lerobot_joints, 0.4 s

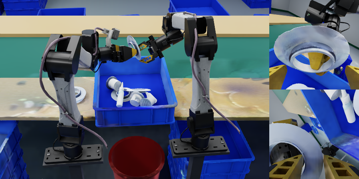R joints 6 110 93 -74 -63 32, 339 -43 215, -11 89 -45, -50 -44 -75, 30. L joints -14 90 44 37 60 -17, 343 -2 239, 27 -96 -7, -87 -28 40, 89. Camera -766 83 857, 80 -8 -59, -9 -100 0
{"right_j1.pos": 6.4, "right_j2.pos": 109.9, "right_j3.pos": 92.9, "right_j4.pos": -74.4, "right_j5.pos": -62.8, "right_j6.pos": 32.2, "right_grip.pos": 32, "left_j1.pos": -13.7, "left_j2.pos": 89.6, "left_j3.pos": 44.5, "left_j4.pos": 37.0, "left_j5.pos": 60.3, "left_j6.pos": -17.3, "left_grip.pos": 95}

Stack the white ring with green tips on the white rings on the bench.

{"right_j1.pos": 6.4, "right_j2.pos": 109.9, "right_j3.pos": 92.9, "right_j4.pos": -74.4, "right_j5.pos": -62.7, "right_j6.pos": 32.3, "right_grip.pos": 29, "left_j1.pos": -14.7, "left_j2.pos": 90.7, "left_j3.pos": 45.9, "left_j4.pos": 38.1, "left_j5.pos": 57.9, "left_j6.pos": -19.1, "left_grip.pos": 87}
